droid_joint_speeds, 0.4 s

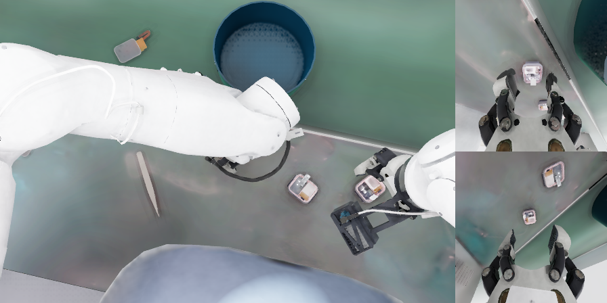R joints 18 -33 -30 -115 -68 -57 23, 354 -200 94, 5 16 -99, 72 68 15, 72. L joints -9 -84 34 -83 -148 40 45, 383 33 21, 6 8 -99, 80 -60 0, 58. Camera 181 8 983, 19 4 -98, 21 -98 0

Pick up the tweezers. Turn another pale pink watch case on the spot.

[0.14, -0.52, -0.21, 0.05, 0.21, 0.12, 0.11, 0.41, -0.24, 0.37, -0.01, -0.59, 0.11, 0.04, -0.04, 0.57]
